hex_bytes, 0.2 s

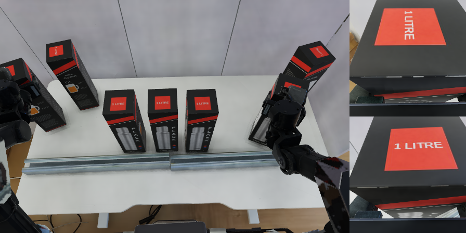R 332 616 405, 40 28 87, 91 -2 -41, 87. L -515 618 475, -42 29 86, 90 1 44, 84. Camera 891, -1 87 49, 100 1 0

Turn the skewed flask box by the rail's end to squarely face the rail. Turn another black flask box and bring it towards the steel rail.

7D174279694380D7AD2CA7C07C978E9BC7FB79033F
